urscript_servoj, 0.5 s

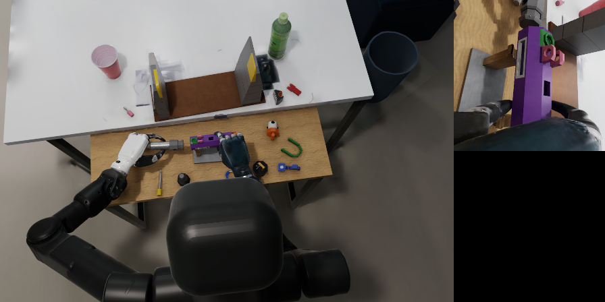R joints -8 4 21 -8 -85 10 2, 436 -11 78, 57 55 -61, 69 8 72, 40, tips -20 92 158, -25 152 172, -25 101 110, -42 106 103, -57 111 98. L joints -36 54 -68 4 3 -3 26, 445 164 65, 13 -85 -52, 89 -13 45, 25, tips 7 93 165, 4 134 179, 26 102 112, 42 102 104, 58 110 101. Camera 7 -12 1219, 32 -2 -95, -11 -99 -1
servoj([-0.1386, 0.0709, 0.3682, -0.1348, -1.4791, 0.1684, 0.0413]) # right
rq_move(118) # right
set_thumb([-0.020, 0.092, 0.158]) # right
set_index([-0.025, 0.152, 0.172]) # right
set_middle([-0.025, 0.101, 0.110]) # right
set_ring([-0.042, 0.106, 0.103]) # right
set_little([-0.057, 0.111, 0.098]) # right
servoj([-0.6345, 0.9359, -1.1850, 0.0754, 0.0485, -0.0507, 0.4492]) # left
rq_move(170) # left
set_thumb([0.007, 0.093, 0.165]) # left
set_index([0.004, 0.134, 0.179]) # left
set_middle([0.026, 0.102, 0.112]) # left
set_ring([0.042, 0.102, 0.104]) # left
set_little([0.058, 0.110, 0.101]) # left

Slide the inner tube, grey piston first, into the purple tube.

servoj([-0.1398, 0.0699, 0.3691, -0.1388, -1.4799, 0.1791, 0.0403]) # right
rq_move(255) # right
set_thumb([-0.020, 0.091, 0.158]) # right
servoj([-0.5980, 0.9044, -1.1735, 0.0550, 0.0248, -0.0219, 0.4721]) # left
rq_move(255) # left
set_index([0.004, 0.133, 0.179]) # left
